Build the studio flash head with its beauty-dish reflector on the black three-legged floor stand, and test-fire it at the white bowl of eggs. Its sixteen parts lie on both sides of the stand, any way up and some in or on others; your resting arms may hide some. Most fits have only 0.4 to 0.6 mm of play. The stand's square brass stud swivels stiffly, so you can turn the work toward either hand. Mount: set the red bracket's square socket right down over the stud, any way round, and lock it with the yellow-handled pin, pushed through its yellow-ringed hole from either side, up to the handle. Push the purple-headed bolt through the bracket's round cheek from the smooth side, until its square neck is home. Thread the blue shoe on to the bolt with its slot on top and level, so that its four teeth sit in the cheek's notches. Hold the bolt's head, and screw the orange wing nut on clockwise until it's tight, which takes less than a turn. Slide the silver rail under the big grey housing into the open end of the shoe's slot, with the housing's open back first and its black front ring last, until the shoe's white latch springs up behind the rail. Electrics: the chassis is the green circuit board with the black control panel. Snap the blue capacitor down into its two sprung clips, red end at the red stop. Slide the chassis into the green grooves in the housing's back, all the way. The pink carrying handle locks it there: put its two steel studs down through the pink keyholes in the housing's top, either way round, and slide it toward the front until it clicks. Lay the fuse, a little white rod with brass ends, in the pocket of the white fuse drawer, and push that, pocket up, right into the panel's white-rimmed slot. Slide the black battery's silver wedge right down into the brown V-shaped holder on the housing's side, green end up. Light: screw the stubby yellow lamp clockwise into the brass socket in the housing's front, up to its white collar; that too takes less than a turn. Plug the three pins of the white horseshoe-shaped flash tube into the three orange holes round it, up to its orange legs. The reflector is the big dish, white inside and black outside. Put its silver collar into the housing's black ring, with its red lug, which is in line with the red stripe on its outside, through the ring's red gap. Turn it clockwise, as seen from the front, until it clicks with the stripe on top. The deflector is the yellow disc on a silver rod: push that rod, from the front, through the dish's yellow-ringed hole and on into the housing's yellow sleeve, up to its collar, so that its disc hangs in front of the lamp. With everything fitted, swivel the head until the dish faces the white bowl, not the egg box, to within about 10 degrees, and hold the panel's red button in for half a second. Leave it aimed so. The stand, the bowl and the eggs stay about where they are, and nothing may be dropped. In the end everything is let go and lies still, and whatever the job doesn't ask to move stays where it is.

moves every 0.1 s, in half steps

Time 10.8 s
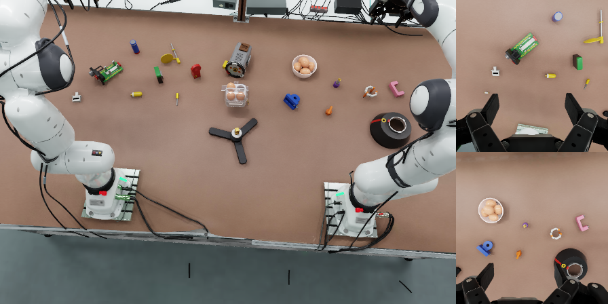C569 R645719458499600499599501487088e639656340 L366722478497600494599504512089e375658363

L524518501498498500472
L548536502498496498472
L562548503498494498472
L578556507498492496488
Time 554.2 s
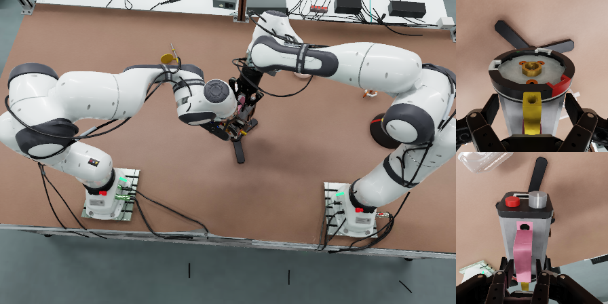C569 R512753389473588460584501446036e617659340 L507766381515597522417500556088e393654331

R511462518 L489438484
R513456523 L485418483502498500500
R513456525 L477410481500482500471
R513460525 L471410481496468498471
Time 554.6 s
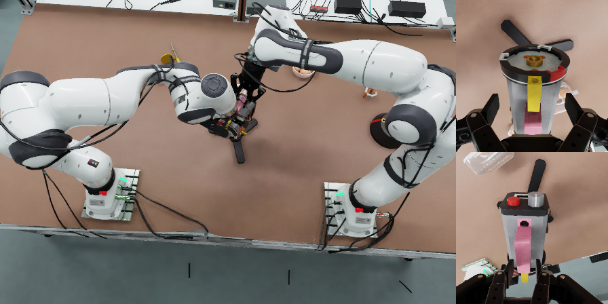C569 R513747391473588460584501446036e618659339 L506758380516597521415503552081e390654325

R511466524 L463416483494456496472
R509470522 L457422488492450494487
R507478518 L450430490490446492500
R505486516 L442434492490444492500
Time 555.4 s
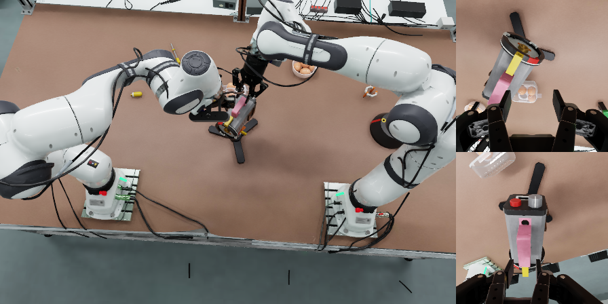C569 R515743393473588460584501446036e619658339 L492739381513597519401513503060e381656307

R500496510 L402462504490444492500
R500498508 L396466506492444492500
R498500506 L420478501494460496500
R496504504 L418482501494460496500e462522450
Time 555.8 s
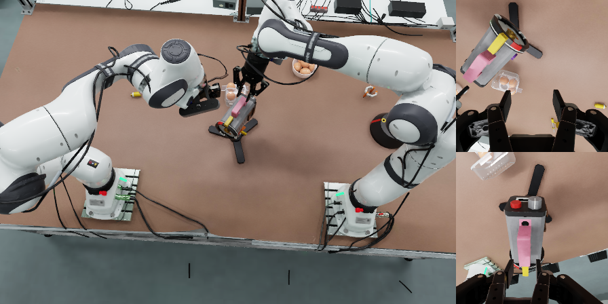C569 R515742394473588460584501446036e619658339 L480734384512598518404516478060e376659299

R496504502 L414484504492458496500e464524451
R494506502 L428488501492464496500
R494504502 L420490503492464494500
R496504500 L414490504492460494500
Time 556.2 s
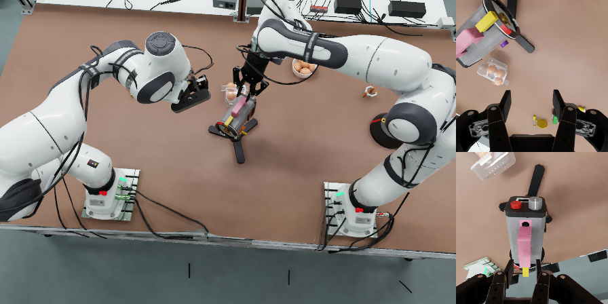C569 R515743394473588460584501446036e619659340 L470732387511598517410517461060e373661295

R496502500 L420492501494464496500
L412494506494462496500
L408494510494460496500
L412498512494462496500
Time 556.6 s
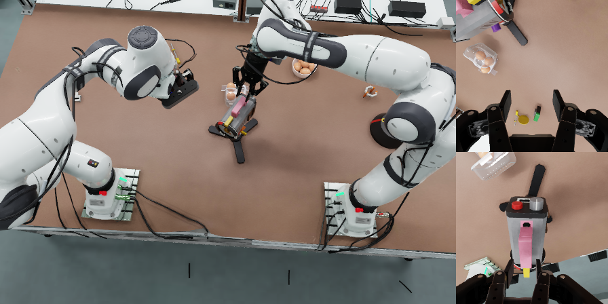C569 R515743394473588460584501446036e618659340 L459731390510598516419518445060e370664290

L406498514494460496500
L405500516492460496500
L408502514494462496500e492526462
L407504516494460496500e495526464
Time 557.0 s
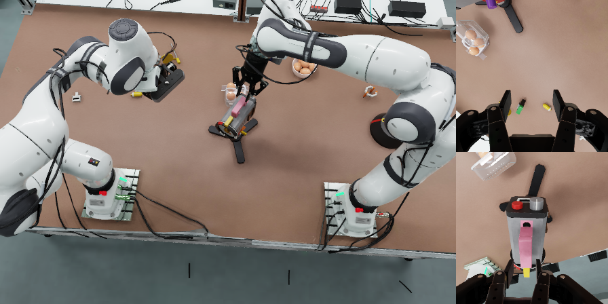C569 R515743394473588460584501446036e618659340 L446731394510598515430518430060e369667286

L404506514494460496500
L405508516494462498500
L422506509496472502500
L430506509498476504500
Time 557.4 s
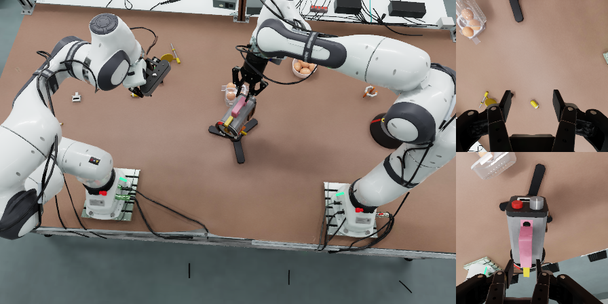C569 R514743394473588460584501446036e618659340 L436732397512598513443517420060e369668283

L438504505498478504500
L440504504498478506500
L442504504498480506500
L448502504500484506500
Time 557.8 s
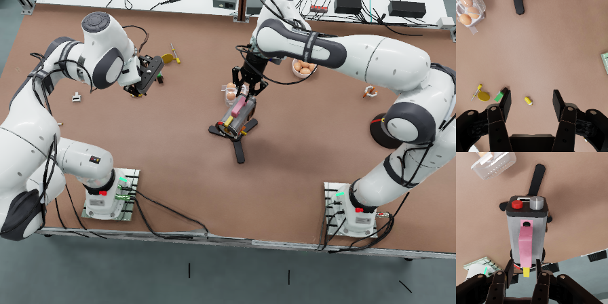C569 R514743394473588460584501446036e618659340 L431733399512599513450517415060e370669282

L452502502500486506500
L456502500500488506500
L458502500500488506500
L458500500500488506500
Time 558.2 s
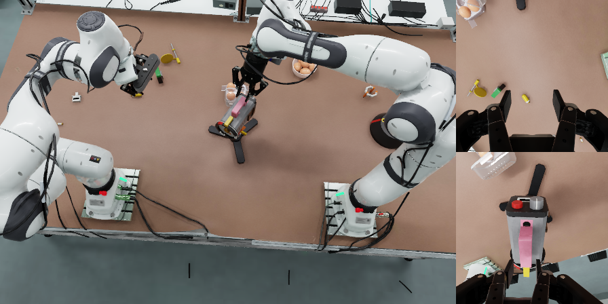C569 R514743394473588460584501446036e618659340 L427734400512599513454517413060e371670281

L460500500500488506500
L464500497500490508500
L470498495500492508500
L474498493500494508500
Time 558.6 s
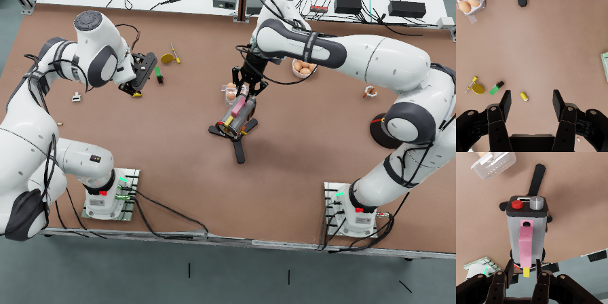C569 R514743394473588460584501446036e618659340 L426734401511599513456517412060e371670281

L476498493500494508500
L476498493500496508500
L476498493500496508500
L482498493500496506500
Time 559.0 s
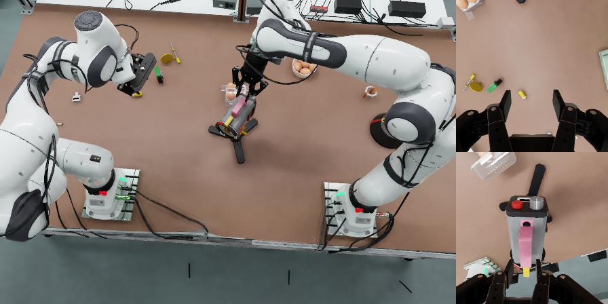C569 R514743394473588460584501446036e618659340 L424734401509599513457515411060e371670281

L488498494
L494498496
hold
hold
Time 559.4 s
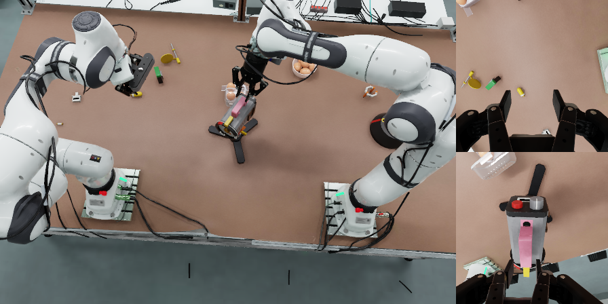C569 R514743394473588460584501446036e618659340 L422733400508599513458515411060e371671279

L502504502
L504502502
L504502502
L504500504
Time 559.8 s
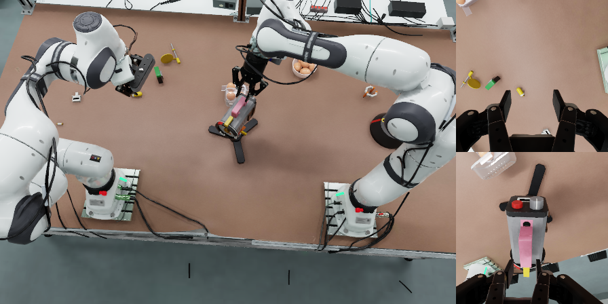C569 R514743394473588460584501446036e618659340 L422734400507599513458515411060e372672279

L502500504
L502500504
L502500504
L502500504
L504500504
L504500502
L504500504
L504500502
L504500502
L504500502
L475506513498490498500
L447512522496478496500
L423518529496470496500
L407524532494466496500
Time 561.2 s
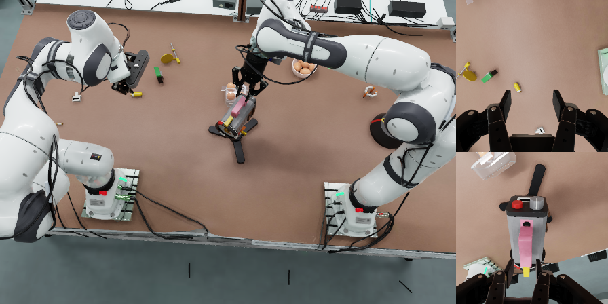C569 R514743394473588460584501446036e618659340 L416735403507599513467515407060e374671279

L403526532494464496500
L405528530494464496500
L407530532496464496500
L409534532494464498500
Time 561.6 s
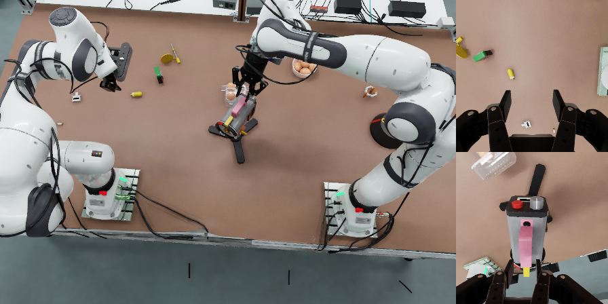C569 R514743394473588460584501446036e618659340 L402738407507599512485513402060e379671280

L409536532494464498500
L435528523494474498500e505478528
L435530525494474498500e501476532
L433532527494472498500
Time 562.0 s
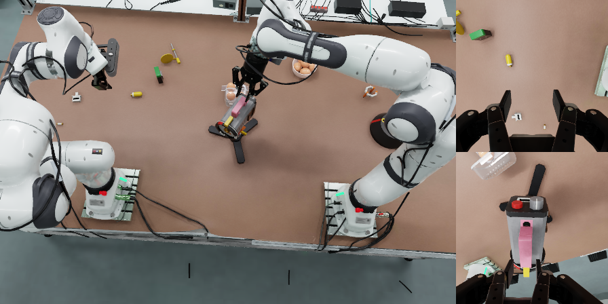C569 R515743394473588460584501446036e618659340 L391741411506599512500512401060e382669283

L421538531494466496500
L413544532492464496500
L409546534492464496500
L411548534492464498500
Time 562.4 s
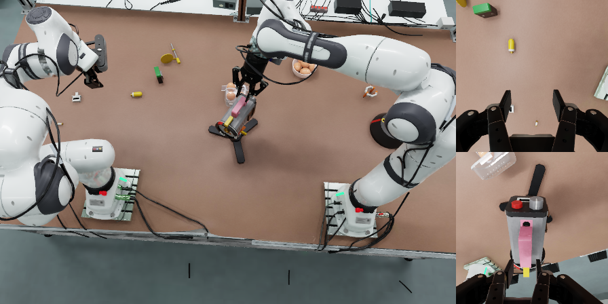C569 R515743394473588460584501446036e618659340 L379746416506599511518510402060e384665289

L413550534492462498500
L413552532492462498500
L415550531492464498500
L415552531492464498500
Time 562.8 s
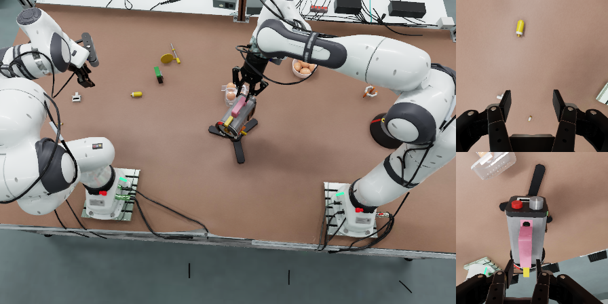C569 R515743394473588460584501446036e618659340 L366753420505599510536508407060e386661298

L417552533492462498500
L421550533492464498500
L421552535492462498500
L419554535492462498500
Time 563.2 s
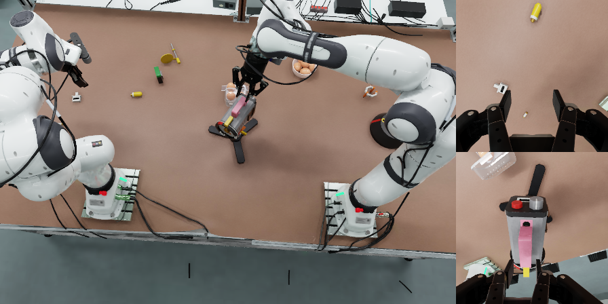C569 R515743394473588460584501446036e618659340 L355760424504599510554506416060e386656308

L423552533492464498500
L423556533492462496500
L423560533492462498500
L431556531492464498500
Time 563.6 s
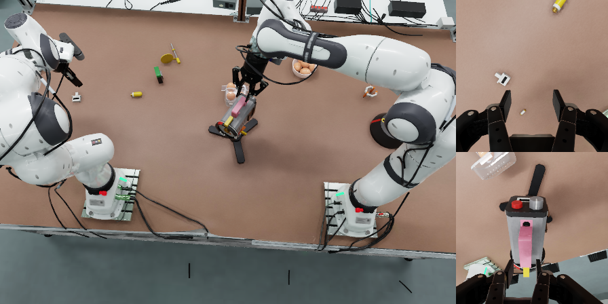C569 R515743394473588460584501446036e618659340 L344768428503600509569504428060e382653320

L431560531492462498500
L431564531492460498500
L439556527494466498500
L437562527492462498500
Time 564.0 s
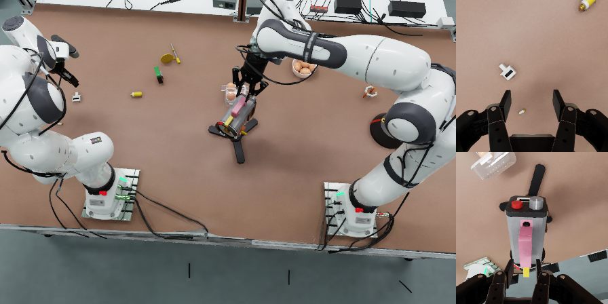C569 R515743394473588460584501446036e618659340 L336776432503600507581502442060e378652331

L435568527492458498500
L447558524494466500500
L447566524494462500500
L447572524494458500500
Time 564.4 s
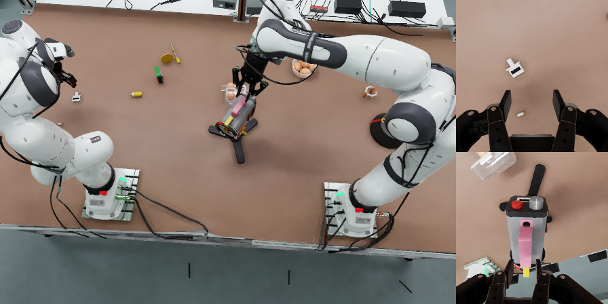C569 R515743394473588460584501446036e618659340 L328784435502600506591501459060e372653341

L457556518494466500500
L459564516494464500500
L459568518494460500500
L461574516494454500500
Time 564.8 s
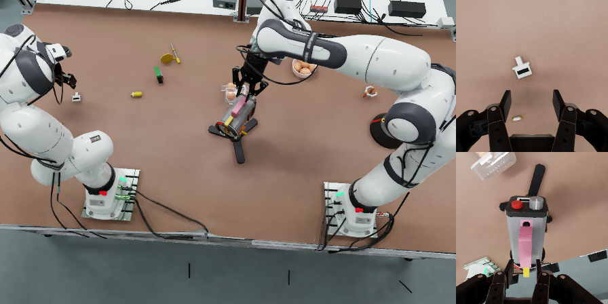C569 R515743394473588460584501446036e618659340 L323792437501600505598500479060e367655350

L465574513492456500500
L472558509494468500500
L478552509494472500500
L484544507496474502500
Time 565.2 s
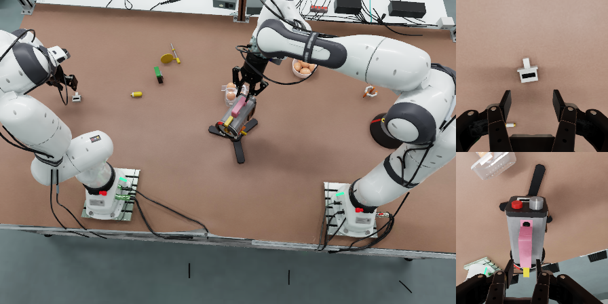C569 R515743394473588460584501446036e618659340 L320800439501600503600499497060e362657357

L488534502496478502500
L492532502496484502500
L494530500496488502500
L494530502496490502500
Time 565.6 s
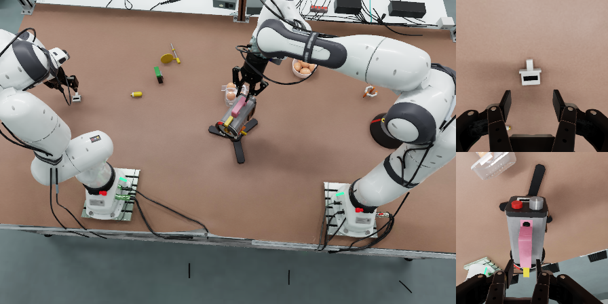C569 R515743394473588460584501446036e618659340 L319804439501600503600499506060e360659360

L494524502496492502500
L496524502
L496526502
L498528502
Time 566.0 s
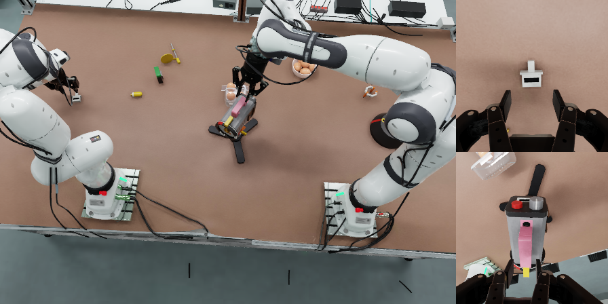C569 R515743394473588460584501446036e618659340 L319806439501600503600499509060e359660362

L498526502
L498520500
L498516502
L498510502
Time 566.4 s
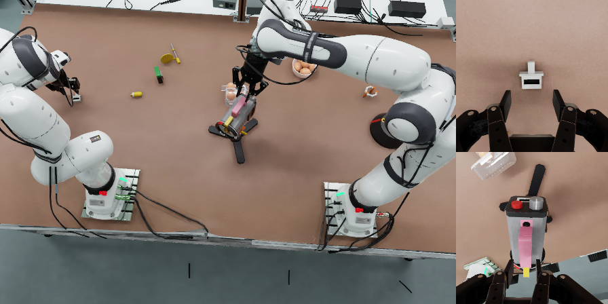C569 R515743394473588460584501446036e618659340 L318808439501600502600499509060e358661363

L498508502
L500508500
L500508500
L500508500
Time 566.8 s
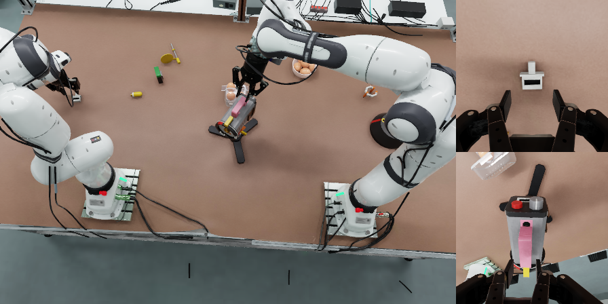C569 R515743394473588460584501446036e618659340 L318809439500600501600500509060e359661364

L500504500
hold
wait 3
L500516500
L500532500
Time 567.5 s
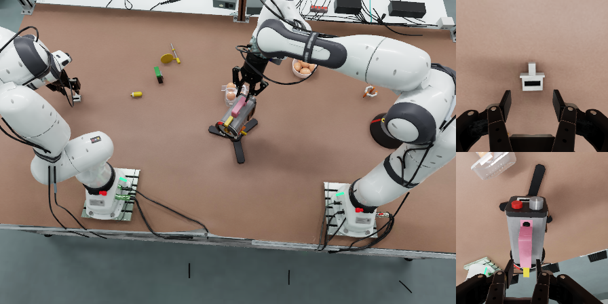C569 R515743394473588460584501446036e618659340 L318810439499600501600500509060e358661365

L502532498
L502540498
L502538498
L502536500
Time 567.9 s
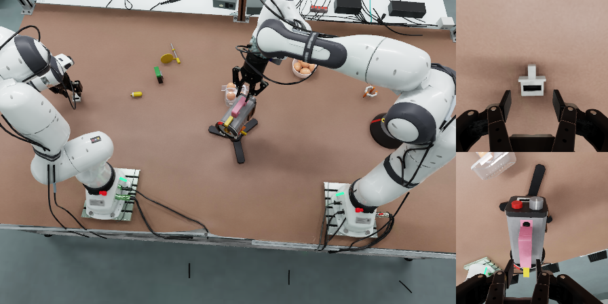C569 R515743394473588460584501446036e618659340 L318815439499600501600500509060e356663368

L500526500
L500522502
L500518502
L500518502
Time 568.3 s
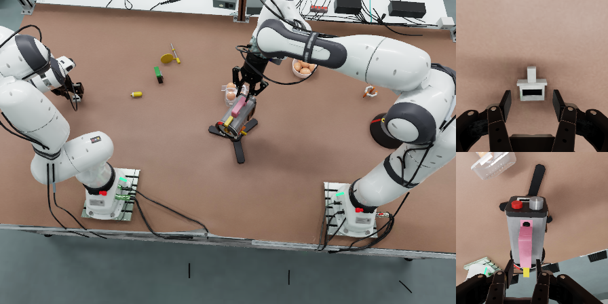C569 R515743394473588460584501446036e618659340 L318819439500600501600500509060e355665371

L500520502
L500522502
L500520502
L500514502
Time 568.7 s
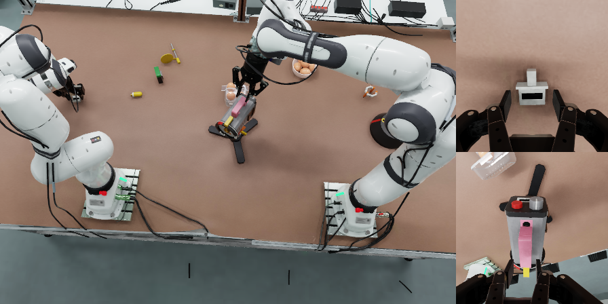C569 R515743394473588460584501446036e618659340 L318821439500600501600500508060e354666372

L500508502
hold
hold
hold
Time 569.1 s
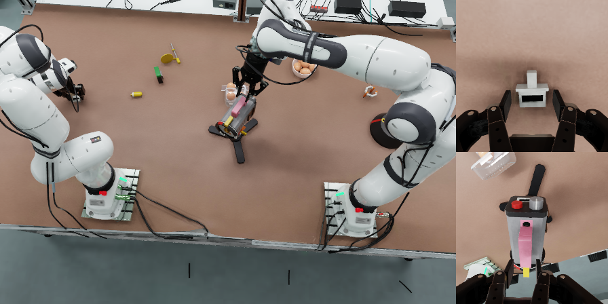C569 R515743394473588460584501446036e618659340 L318822439499600501600500508060e354667373

L502500500502500500460
L502500498502500500460
L502502498500500500460
L504502496500500498460
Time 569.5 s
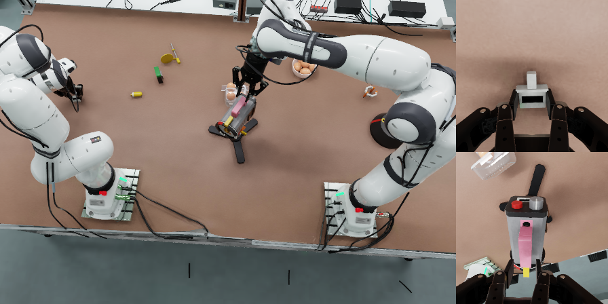C569 R515743394473588460584501446036e618659340 L318822440499600502600501508041e354667373

L504502496500500498460
L504502496500500498460
L504502496500500498460
L504502496
L504502496
L504502496
L504502496
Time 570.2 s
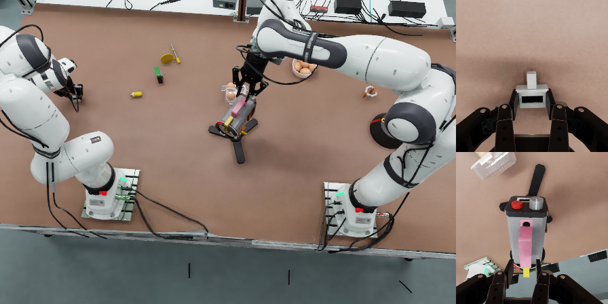C569 R515743394473588460584501446036e618659340 L318822440499600502600501509041e354667373

L504502496
L504502496
L504502496
L504502496
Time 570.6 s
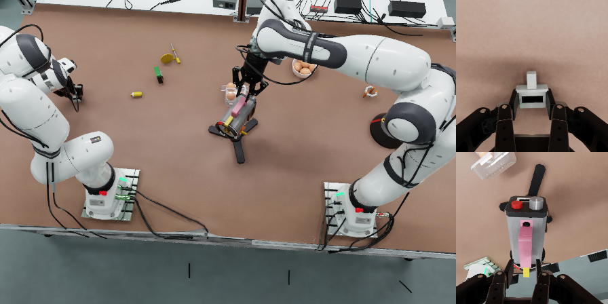C569 R515743394473588460584501446036e618659340 L318822440500600502600500509041e354667373

L502502496
L502502496
L502502496
L502502496
L502502496500500500519
L502502496500500500519
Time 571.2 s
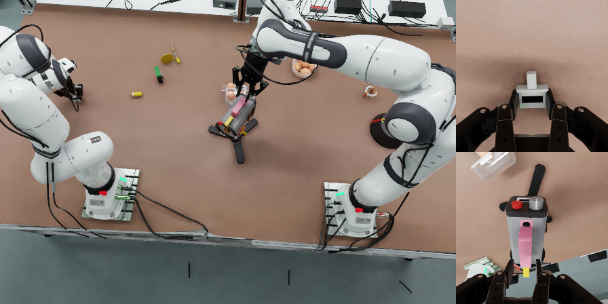C569 R515743394473588460584501446036e618659340 L318822440500600502600500508043e354667373

L502502496500500500519
L502500498500500500515
L496494506
L492490512
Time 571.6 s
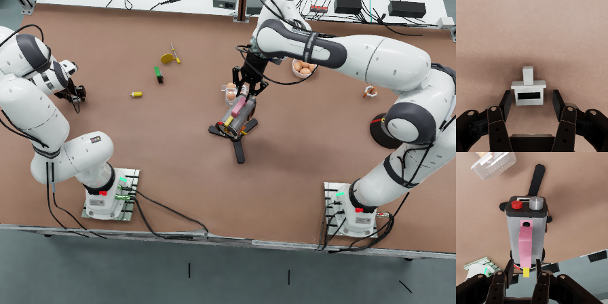C569 R515743394473588460584501446036e618659340 L319823438500600501600500508060e354667373

L492490512
L494492510
L496492508
L498494506
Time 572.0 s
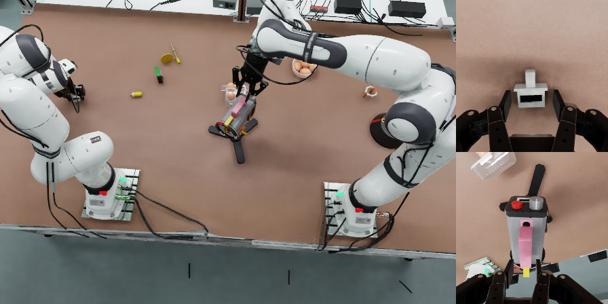C569 R515743394473588460584501446036e618659340 L319822439500600502600500508060e354667373

L498496502
hold
hold
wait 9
L500482498
